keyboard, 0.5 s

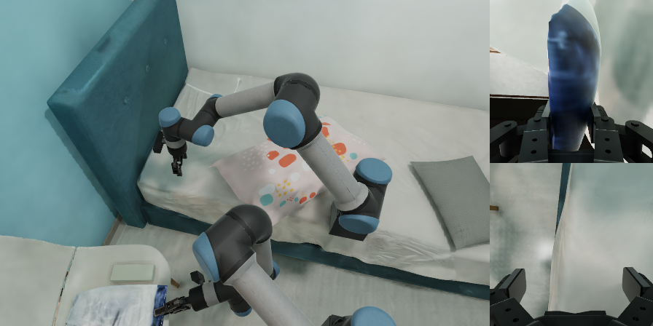R -266 1093 820, 0 100 0, 10 0 99, 85. L -280 1162 265, -94 16 -29, 12 98 15, 27. Camera 1679, 0 80 61, 100 0 0

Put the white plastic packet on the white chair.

L> r1 w1 x27
